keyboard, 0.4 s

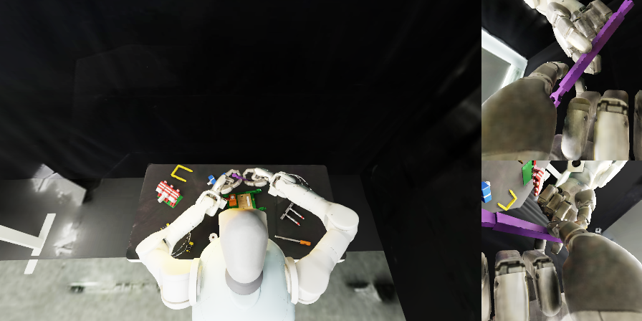R 35 1129 597, -89 43 -17, 14 -11 -98, 9, tips -33 -87 197, -30 -101 197, -18 -76 102, 2 -77 94, 20 -85 82. L 13 1101 596, 98 -7 17, -15 15 98, 20, tips -44 85 194, -43 112 194, -20 77 100, 0 79 94, 18 86 83. Camera 1366, 1 84 54, 100 -1 0

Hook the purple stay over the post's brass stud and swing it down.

R> x9 L> a23 f4 s4 z3
